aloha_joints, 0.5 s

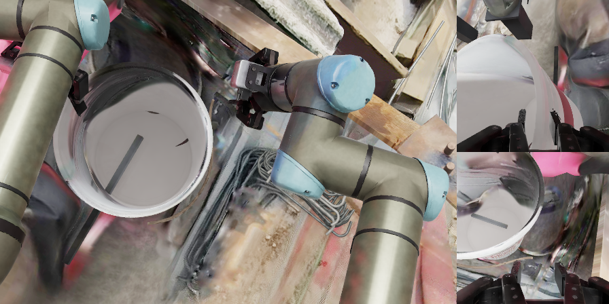R joints 102 -74 86 -119 -57 83, 589 198 410, 13 59 -80, 89 29 36, 44. L joints 113 -76 83 -76 -103 23, 420 473 352, -24 -33 -91, -9 94 -32, 31. Camera 189 -23 1242, 32 19 -93, 52 -85 0
[1.977, -1.332, 1.454, -1.333, -1.789, 0.402, 0.36, 1.775, -1.293, 1.498, -2.072, -0.990, 1.457, 0.51]

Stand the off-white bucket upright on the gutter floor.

[2.050, -1.261, 1.400, -1.305, -1.826, 0.508, 0.35, 1.775, -1.293, 1.498, -2.072, -0.990, 1.457, 0.50]
